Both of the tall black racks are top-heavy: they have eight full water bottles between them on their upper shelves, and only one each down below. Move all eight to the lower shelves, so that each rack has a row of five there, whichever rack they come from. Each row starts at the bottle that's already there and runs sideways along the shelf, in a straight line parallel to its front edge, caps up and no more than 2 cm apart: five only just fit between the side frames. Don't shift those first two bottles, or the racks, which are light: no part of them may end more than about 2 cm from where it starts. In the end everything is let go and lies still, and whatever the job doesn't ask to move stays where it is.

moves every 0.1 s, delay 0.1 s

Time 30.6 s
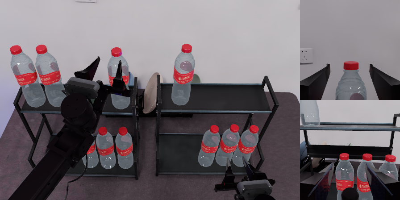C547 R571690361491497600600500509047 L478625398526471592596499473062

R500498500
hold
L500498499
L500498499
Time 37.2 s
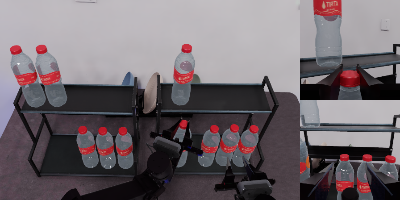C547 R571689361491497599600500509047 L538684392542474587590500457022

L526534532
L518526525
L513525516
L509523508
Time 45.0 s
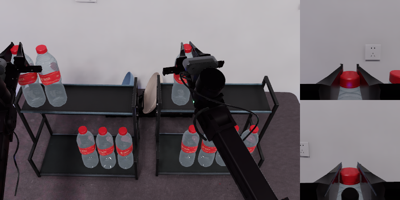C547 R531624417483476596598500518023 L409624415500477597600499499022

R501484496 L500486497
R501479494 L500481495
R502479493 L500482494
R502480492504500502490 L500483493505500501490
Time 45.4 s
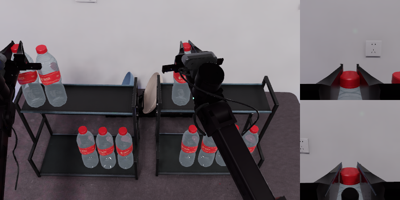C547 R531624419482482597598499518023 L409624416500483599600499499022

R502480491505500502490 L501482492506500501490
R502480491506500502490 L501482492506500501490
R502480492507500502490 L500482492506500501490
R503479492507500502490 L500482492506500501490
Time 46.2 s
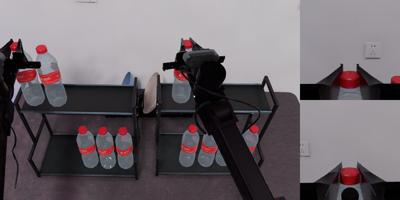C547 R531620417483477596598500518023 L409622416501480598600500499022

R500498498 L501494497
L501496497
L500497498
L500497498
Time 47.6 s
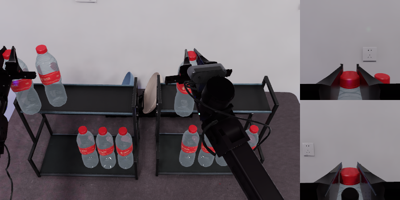C547 R532618394485477596599502516023 L412618395500477597600500500022

R502545464501505499490 L508537469
R502557471500505499490 L510550476499501500490
R503561478501506500490 L512559486
R502560481502505501490 L511561492
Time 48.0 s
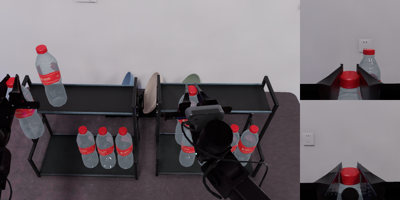C547 R533641381490480597599500510023 L416635384502479598600500498022

R502559486503505502490 L511560498501501500490
R501560490503505501490 L510559501
R499561496503505501490 L509558505
R496563500502505501490 L508558508
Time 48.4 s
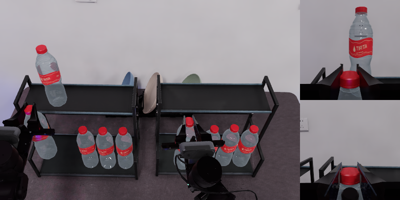C547 R533666377497479598600500504023 L420660384504480598600499496022

R492560509502504501490 L507557515
R489557516502504501490 L508557521502500501490
R486541528502502501490 L510551527
R487529537 L513545530
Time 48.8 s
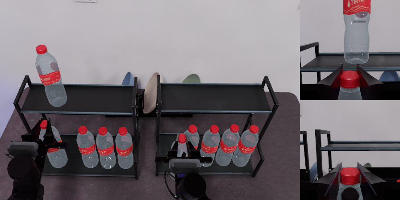C547 R530690383502479598600500498024 L423684392504481598600499496022

R490515543503501501490 L513534525
R491509543 L511529519
R492510533 L506521513
R493513524 L504518509
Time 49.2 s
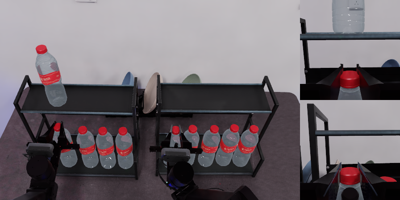C547 R528694398506477597600501495025 L427696400504480598600499496022

R495516515 L502515505
R495516510 L502515503
R496513505 L502513501
R496510503 L501513500
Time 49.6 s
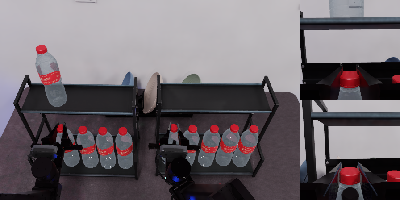C547 R527700402505478597600500495025 L428700402504478597600500496022

R497506502501498500524 L501511500499500500527
R497504502500498499524 L501509500499500500527
R497506502499498498517 L501510500498500500518
R497522504493499495500 L501527503490500501500
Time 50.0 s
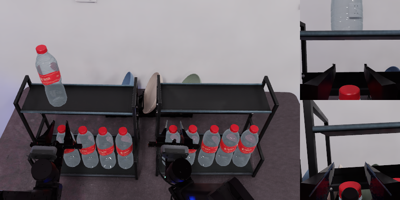C547 R527694401505469595600506497047 L428694400504468595600500496048

R497526505492500494500 L501531504488500501500
R497527505491500494500 L501532505488500501500
R498522504493500495500 L501525504491500500500
R499513502496500497500 L501517502494500500500
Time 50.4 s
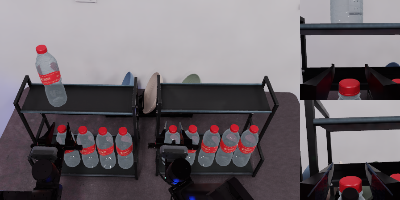C547 R526699402504475597600502497048 L428700401504475597600500496048

R500506501 L501509501497500500500
R500503501 L500505501
L500503500
hold
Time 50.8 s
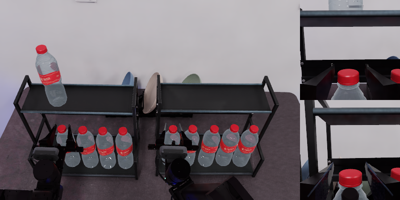C547 R526701402503476597600501497048 L428702401504477597600499496048

hold
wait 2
R500499488 L499494487
R500497476 L499488474
R501487463 L498465471501500500514
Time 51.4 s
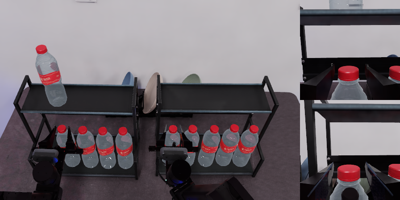C547 R527702398503478597600500497048 L428700397504477597600499496048

R501479455 L497448475500500500514
R501485461 L497437487499500500508
R500495469 L498435498
R500501484 L499436508496500501500
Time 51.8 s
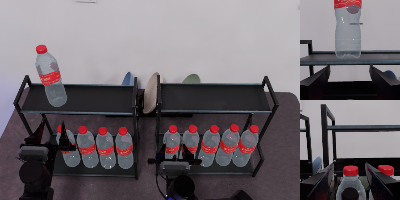C547 R525698384501476597600500499048 L427676391503474597600499496062

R502497494 L500435512497500501500
R503496499 L500436514497500500500
R502497499 L499435514
R502497499 L500437515497501500500
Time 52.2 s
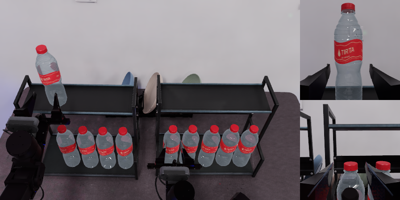C547 R525698382502476597600501498048 L427648396503474597600500496062

R502497499 L500438515497501500500
R501498499 L499452512497500500500
L499465509497500500500
L499485506497500500500
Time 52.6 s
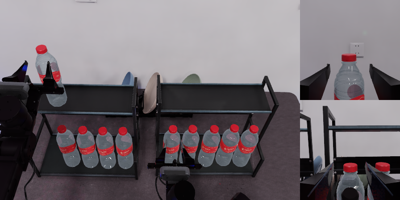C547 R526697382503476597600501497048 L427626400503475597600500496062

L499497502
hold
hold
L499498499
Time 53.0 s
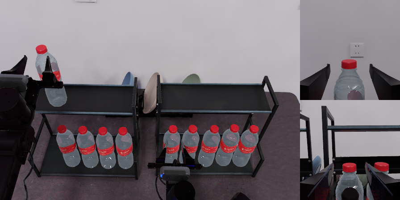C547 R526697382503476597600501497048 L427626401503477597600500496062

L499498499
hold
hold
hold
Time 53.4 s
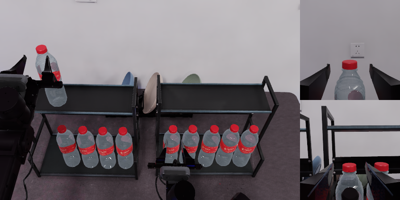C547 R526697382503476597600501497048 L427625401503477597600499497062

L500499511
L501499523
L501502531
L502502533
L501500525500501500487
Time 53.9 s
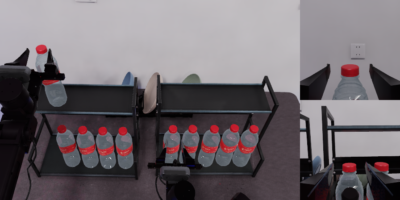C547 R526697382503476597600501497048 L427625411503477597600499497062

L501501518500501500487
L501500509500501500460
L501500504500500500460
L500501501499500500474
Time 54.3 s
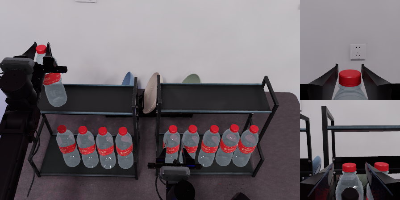C547 R526697382503476597600501497048 L427625416504477597600499496025

L500501501500500501486
L500501501500500500487
L500500500500500500488
L500500500500500500488
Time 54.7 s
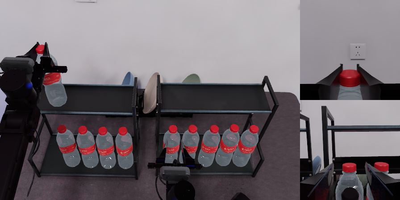C547 R526697382503476597600501497048 L427625416504477597600499496023

L500495499
L500489498
L500484496
L500479494
L500480493
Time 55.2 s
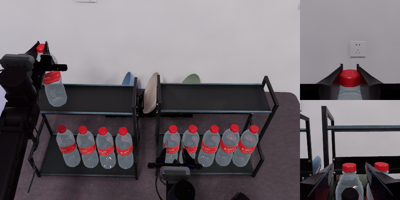C547 R526697382503476597600501497048 L427625417504482598600499496022

L500481492505500500490
L500481491506500500490
L500480492506500500490
L500480492507500500490
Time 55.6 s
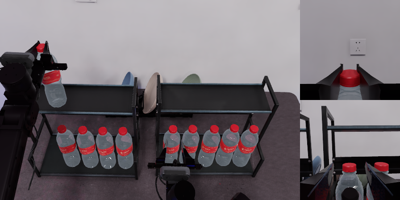C547 R526697382503476597600501497048 L427625417504484599600499496022

L500481492507500500490
L500481492507500500490
L500484493506500500490
L500487494504500500490
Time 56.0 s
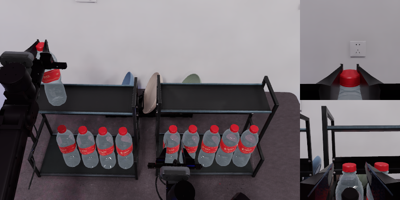C547 R526697382503476597600501497048 L427623417504481598600499496022

L500491495
L500494496
L500497498
hold
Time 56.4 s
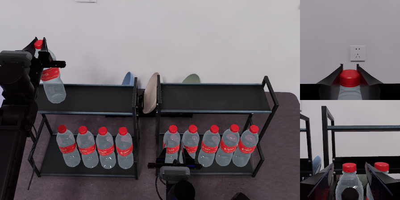C547 R526697382503476597600501497048 L427621416504479598600499496022

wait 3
L499497486
L497494472
L494495453
L492497442
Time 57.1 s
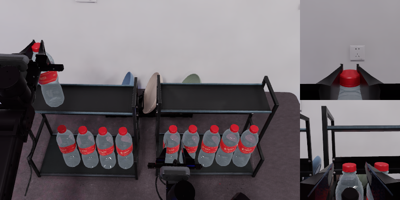C547 R526697382503476597600501497048 L426619406504479598600500496022

L491513444
L492526451
L491545463
L491557470
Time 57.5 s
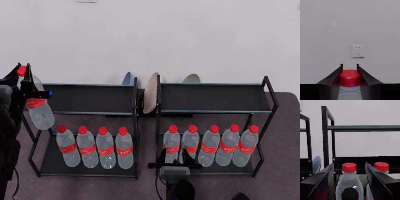C547 R526697382503476597600501497048 L423626384504478597600500496022

L491562477
L491562482
L491561487
L490561491
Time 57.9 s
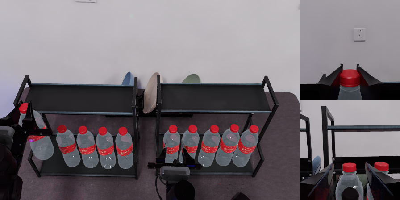C547 R526697382503476597600501497048 L419652377504480598600500496022

L489561498
L487561502
L486556512
L485554521
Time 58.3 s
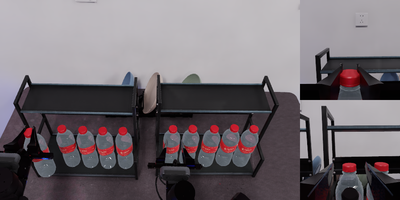C547 R526697382503476597600501497048 L415678378504480598600500496022

L487541534
L489531542
L493519541503500501490
L495513537503499501490
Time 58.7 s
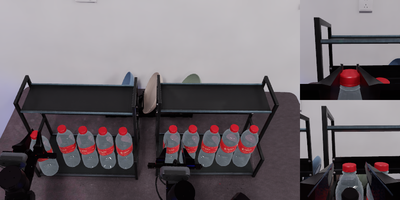C547 R526697382503476597600501497048 L410693393505480598600499495022

L498513527
L498516519
L498517511
L498515507
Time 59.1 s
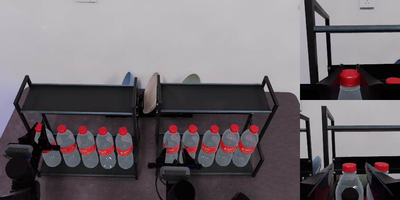C547 R526697382503476597600501497048 L410699401505479598600500495022

L498513503
L499511501
L499508500500499499527
L499507500500499499527
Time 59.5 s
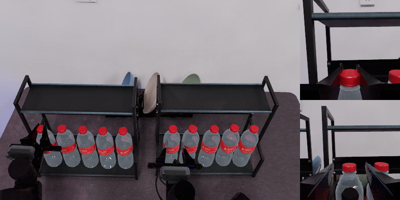C547 R526697382503476597600501497048 L410700402505477597600501495030

L499508500498499499518
L499524503491500498500
L499529505489500497500
L499530505489500497500
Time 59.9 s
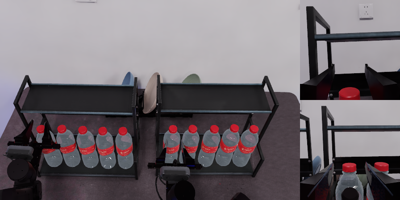C547 R526697382503476597600501497048 L410695401505470595600502496048

L499525504491500498500
L499517502494500499500
L499508501497500499500
L500504501
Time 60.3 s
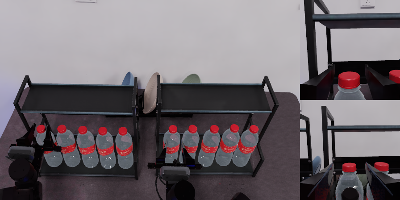C547 R526697382503476597600501497048 L410701402505477597600501495048

L500502500
hold
hold
hold
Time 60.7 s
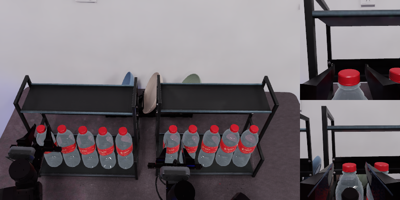C547 R526697382503476597600501497048 L410702402504478597600500495048

hold
L499498486
L498496471
L497486459
L498479454
L500487464
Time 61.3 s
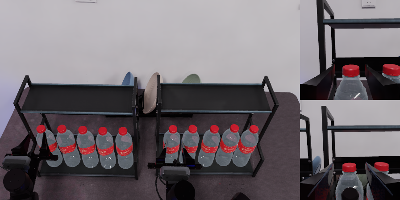C547 R526697382503476597600501497048 L408698388503477597600500497048

L502502477
L502506489
L501499495
L501495498
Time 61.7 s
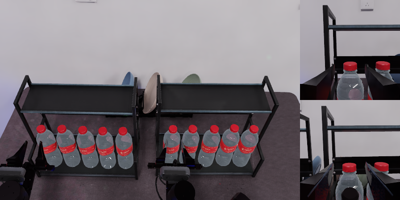C547 R526697382503476597600501497048 L409699382503478598600499496048

L501496499
L501496499
L501496499
L500497499
hold
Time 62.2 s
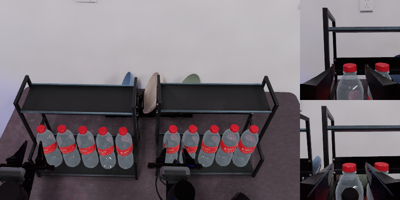C547 R526697382503476597600501497048 L409699382504478597600500496048

hold
hold
hold
hold
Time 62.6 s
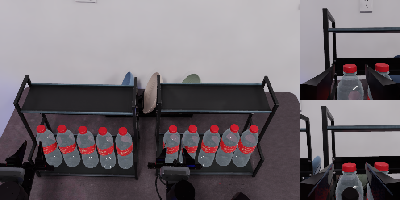C547 R526697382503476597600501497048 L409698382504478597600500496048

hold
hold
hold
hold
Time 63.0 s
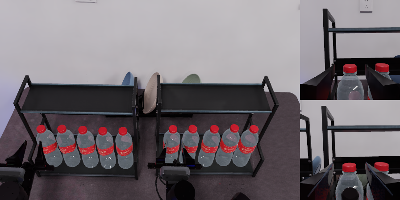C547 R526697382503476597600501497048 L409698382504478597600500496048

hold
hold
hold
hold
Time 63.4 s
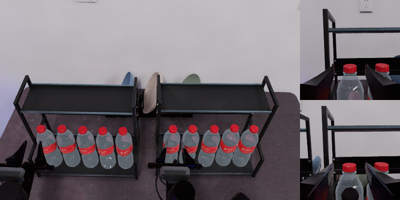C547 R526697382503476597600501497048 L409698382504477597600500496048

done
